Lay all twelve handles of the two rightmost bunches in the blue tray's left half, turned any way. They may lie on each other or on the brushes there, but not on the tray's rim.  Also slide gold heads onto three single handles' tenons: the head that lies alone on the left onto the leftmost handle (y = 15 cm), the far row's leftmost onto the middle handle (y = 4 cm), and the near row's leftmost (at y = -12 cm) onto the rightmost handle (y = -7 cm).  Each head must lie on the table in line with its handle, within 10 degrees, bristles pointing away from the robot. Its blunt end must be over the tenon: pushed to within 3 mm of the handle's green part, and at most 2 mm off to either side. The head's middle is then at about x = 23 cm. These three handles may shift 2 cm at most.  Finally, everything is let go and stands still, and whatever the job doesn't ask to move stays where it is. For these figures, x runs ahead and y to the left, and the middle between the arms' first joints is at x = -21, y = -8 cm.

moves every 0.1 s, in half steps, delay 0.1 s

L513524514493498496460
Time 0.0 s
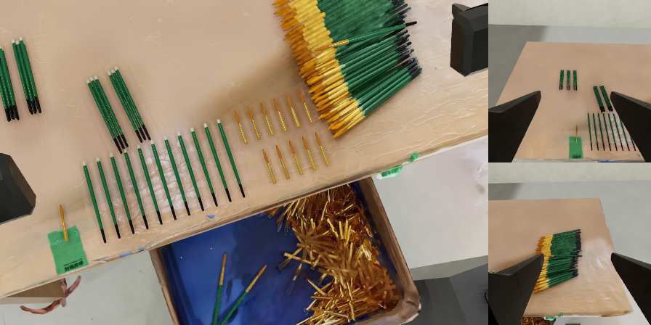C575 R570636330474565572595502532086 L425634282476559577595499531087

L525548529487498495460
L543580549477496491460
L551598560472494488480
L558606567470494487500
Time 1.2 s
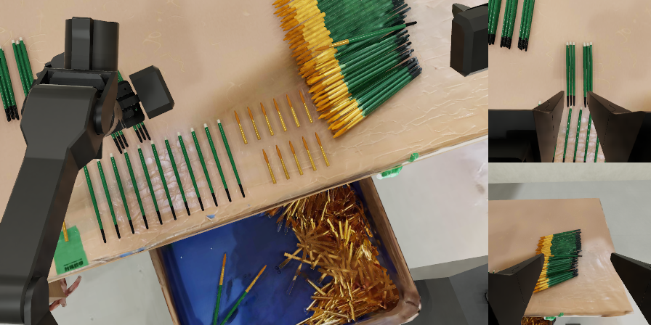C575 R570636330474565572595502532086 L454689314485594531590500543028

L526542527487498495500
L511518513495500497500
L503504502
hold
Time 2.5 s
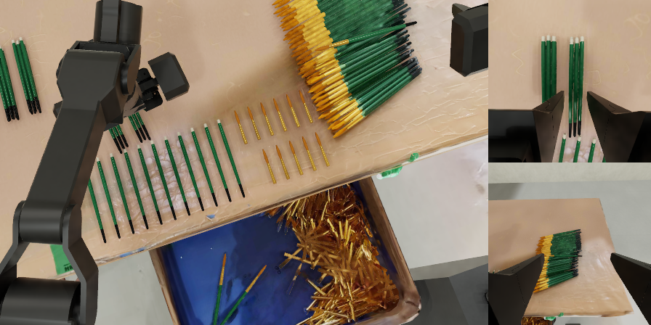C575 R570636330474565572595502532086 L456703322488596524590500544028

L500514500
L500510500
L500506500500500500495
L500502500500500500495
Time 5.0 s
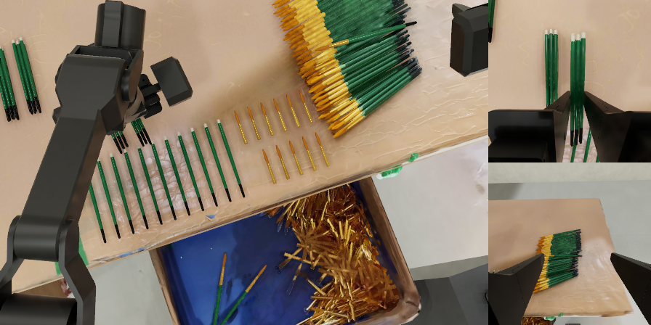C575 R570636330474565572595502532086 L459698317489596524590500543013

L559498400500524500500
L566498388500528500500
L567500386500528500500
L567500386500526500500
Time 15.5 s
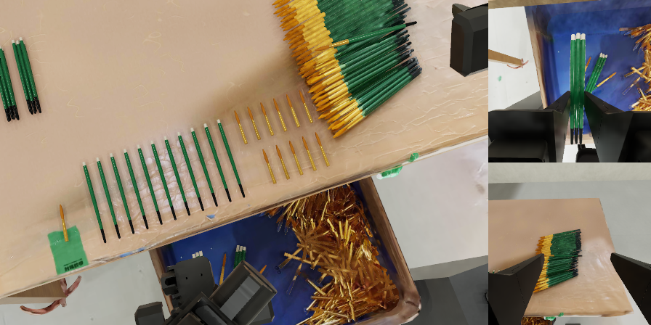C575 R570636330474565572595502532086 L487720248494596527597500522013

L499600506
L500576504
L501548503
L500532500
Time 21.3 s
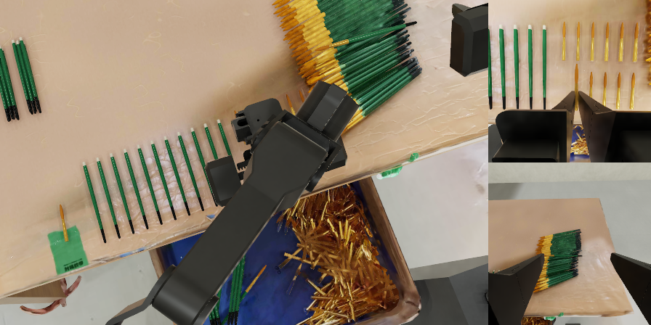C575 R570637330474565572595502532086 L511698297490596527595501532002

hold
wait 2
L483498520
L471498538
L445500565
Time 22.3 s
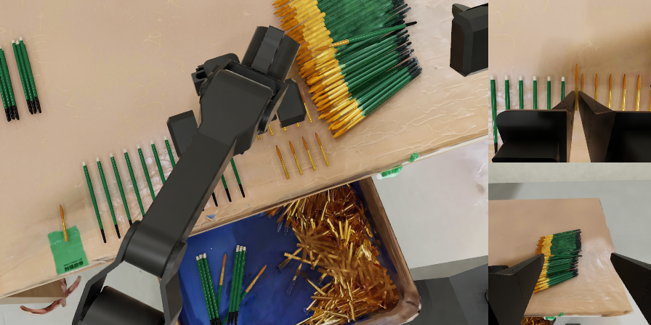C575 R570637330474565572595502532086 L496699315490596526595501532002

L463522543
L485526521
L494522510
L499512502
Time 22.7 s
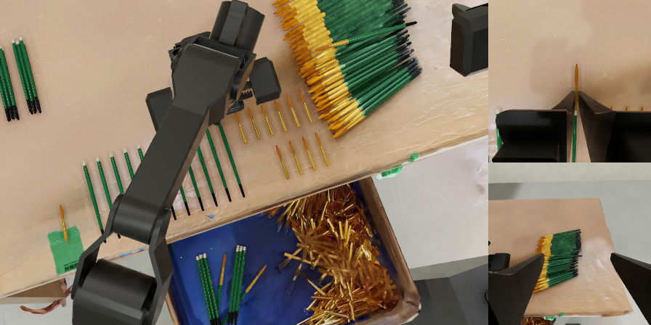C575 R570637330474565572595502532086 L489703323491596526595501532002

L500504500
hold
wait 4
L501502498503502499500
L502500497
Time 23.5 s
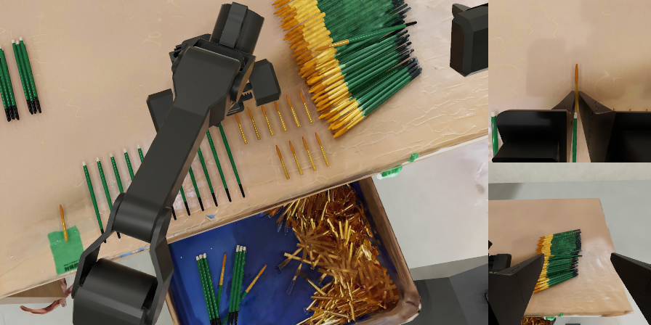C575 R570637330474565572595502532086 L489704323491596526595500531002

L503504495
L501506494
L503506490
L504504489
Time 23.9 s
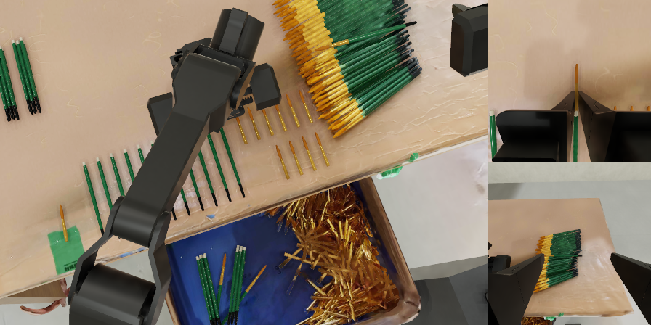C575 R570637330474565572595502532086 L490705322491596527595500530002

L505498491
L502500492
L501500494
L502500497
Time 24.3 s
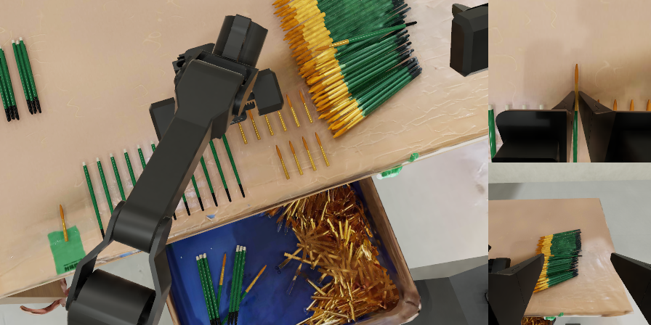C575 R570637330474565572595502532086 L490705320491596527595500530002

L502500497500502500514
L501500498500502500513
L500500500502500501507
hold
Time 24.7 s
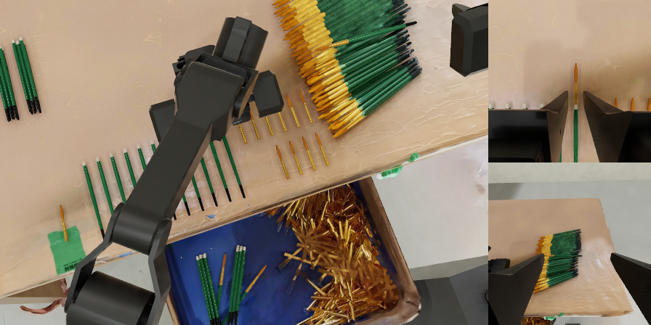C575 R570637330474565572595502532086 L490705319491596527595500530016

hold
hold
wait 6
L504474498
L507448495
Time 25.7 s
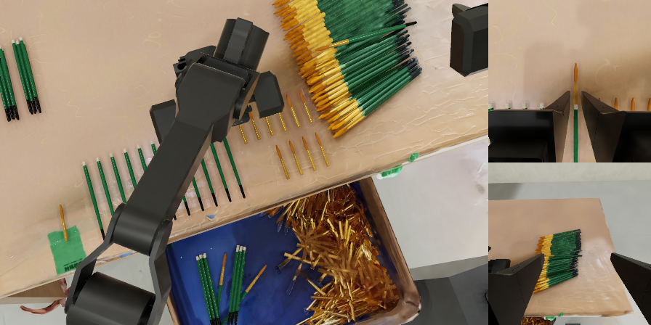C575 R570637330474565572595502532086 L491704319491596528595500530013

L540458468497500498500
L565486441
L559506447497498498500
L537506464
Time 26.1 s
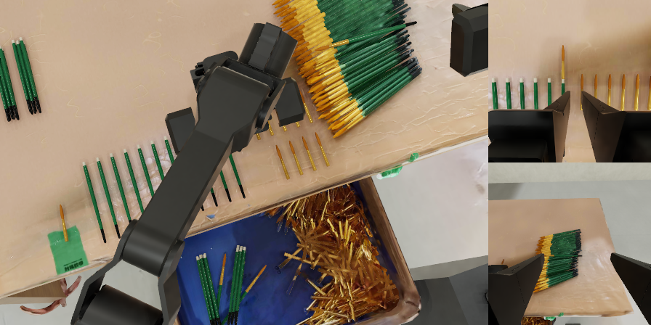C575 R570637330474565572595502532086 L501699310492596526595500530013

L513502486
L506500494
hold
hold
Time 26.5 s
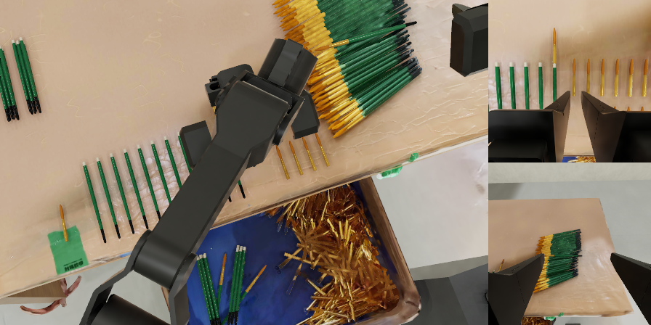C575 R570637330474565572595502532086 L502699309492596526595500531013

hold
L497514510497500501500
L493528519
L494528515
L499524506
L501516503
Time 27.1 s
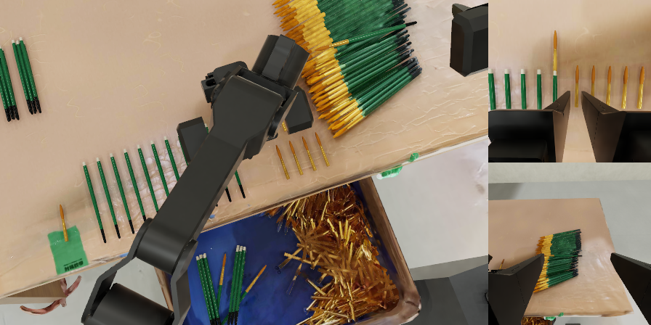C575 R570637330474565572595502532086 L501703312491597525595501531013

L502514501
L500508500500500500495
L501502498500500500495
L498502499500500500495
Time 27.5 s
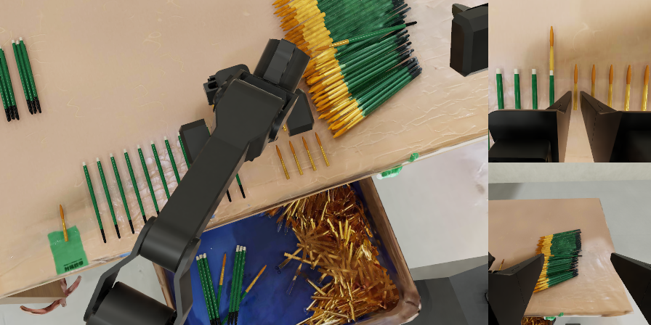C575 R570637330474565572595502532086 L501705312491596525595501531008

L500502500500500500495
hold
hold
hold
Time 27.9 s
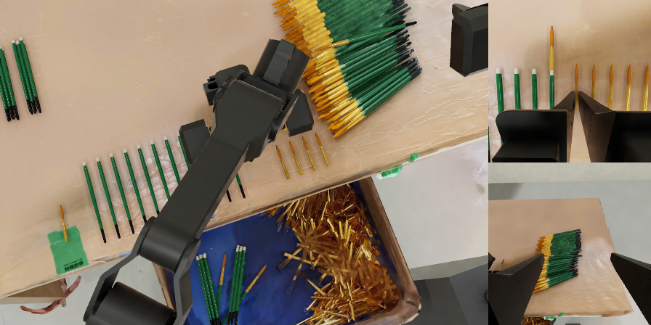C575 R570637330474565572595502532086 L501705312491596525595501531002

hold
L500486500500500500506
L498474499
L491462499
L486458501
L487472502
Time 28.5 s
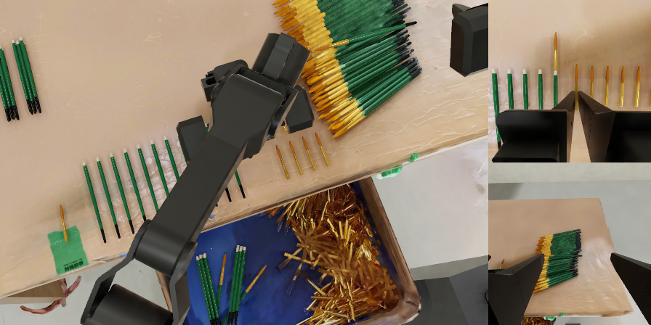C575 R570637330474565572595502532086 L500700311491597525595501531002

L496492500
hold
hold
hold
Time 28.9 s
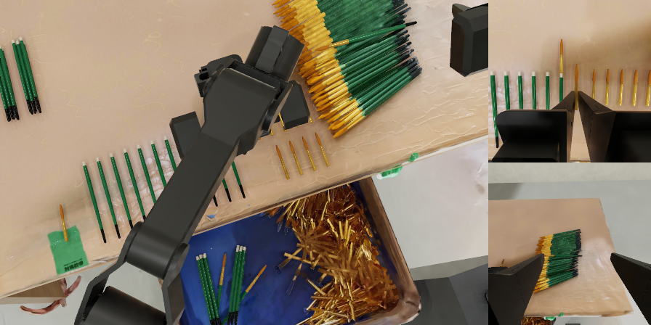C575 R570637330474565572595502532086 L499698312491597525595501531002

hold
L475498504
L450502503
L413502507
L390504510
L378504510
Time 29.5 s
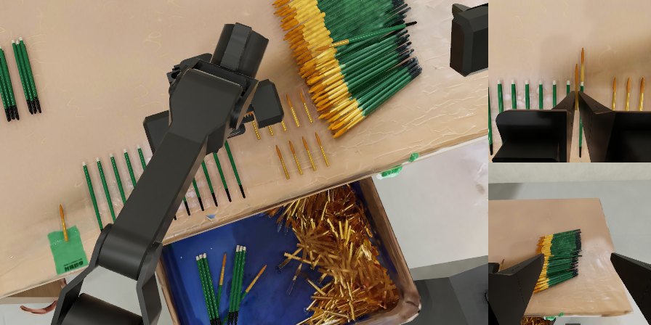C575 R570637330474565572595502532086 L487698313491597524595500531002

L381504509
L413516507
L439524506502500501500
L473526503
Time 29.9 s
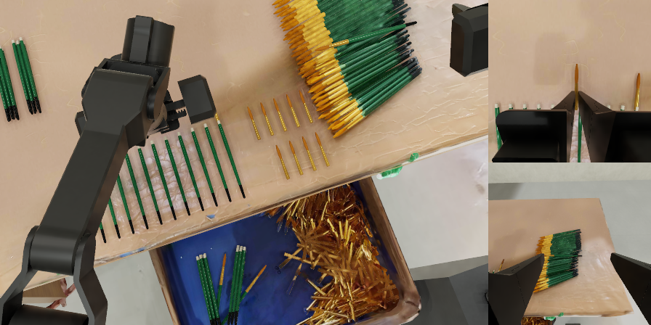C575 R570637330474565572595502532086 L466700314491597525595500531002

L487524502
L499512502
L500506500
hold
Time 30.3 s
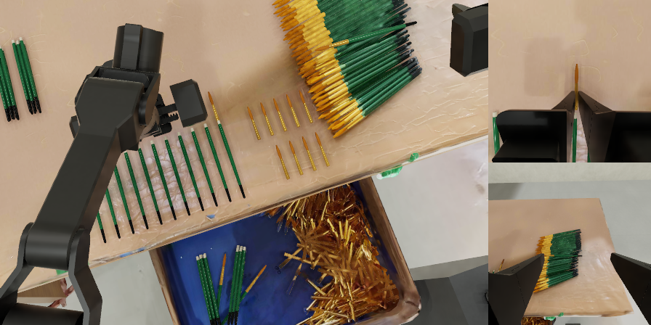C575 R570637330474565572595502532086 L463703315491596525595500532002

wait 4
L502504497
L504508493500502500500
L505510491
L501506494
